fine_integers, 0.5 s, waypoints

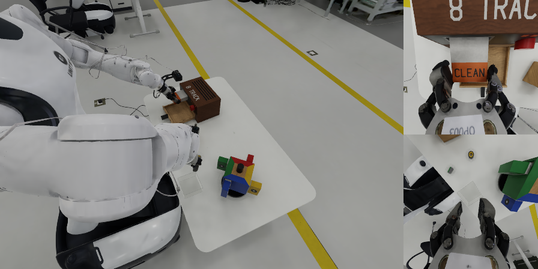R 390 -182 187, 18 25 -95, 82 -57 0, 38. L 482 317 99, 57 5 -82, 9 -100 0, 79. Camera 281 -559 865, 24 57 -78, 92 -39 0
39017,-18154,18747,-26319,-13746,-4218,3814,48186,31678,9850,-29720,-1371,-9324,7905

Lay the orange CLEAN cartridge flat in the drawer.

39020,-18156,18748,-26320,-13746,-4215,3788,46826,31592,9926,-29683,-1399,-9360,6331
